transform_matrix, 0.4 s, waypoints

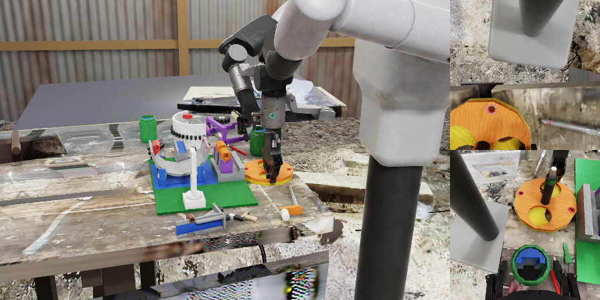R 311 -202 59, -20 66 -72, 96 29 0, 64. L 303 6 19, 0 -2 -100, -18 98 -2, 9. Camera 489 1137 531, -6 -93 -36, -100 6 0
right matrix: -0.207 0.957 -0.204 0.311 0.691 0.291 0.661 -0.202 0.692 -0.005 -0.722 0.059; gripper: 0.064
left matrix: -0.984 -0.180 -0.002 0.303 -0.180 0.983 -0.022 0.006 0.006 -0.021 -1.000 0.019; gripper: 0.009

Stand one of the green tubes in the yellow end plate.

right matrix: -0.208 0.956 -0.206 0.308 0.694 0.293 0.658 -0.198 0.690 -0.006 -0.724 0.053
left matrix: -0.983 -0.182 -0.003 0.303 -0.182 0.983 -0.021 0.006 0.006 -0.021 -1.000 0.018; gripper: 0.006
